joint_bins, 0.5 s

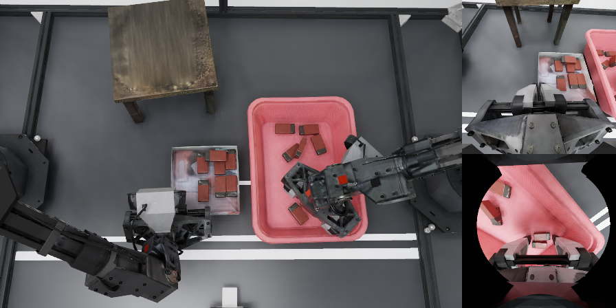R joints 7 9 38 1 46 143, -47 -169 17, -1 0 -100, -72 -70 1, 56. L joints -27 27 15 -139 -80 40, -31 110 54, 75 4 -66, 5 -100 0, 2. Camera -172 0 795, 29 -1 -96, 0 -100 1

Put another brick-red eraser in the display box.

128 124 128 127 129 128 145 128 128 128 128 128 128 0
